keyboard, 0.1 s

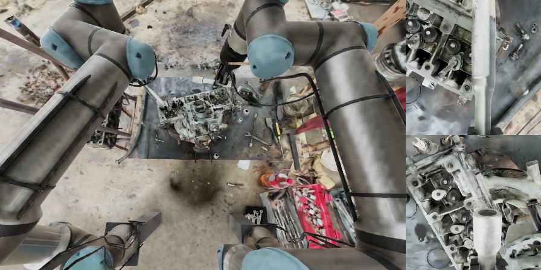R 61 477 367, -25 97 3, -16 -1 -99, 16. L -244 524 398, 0 100 0, -74 0 -68, 15. Camera 792, 2 95 31, 100 -2 0

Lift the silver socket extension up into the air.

R> x16 L> x15
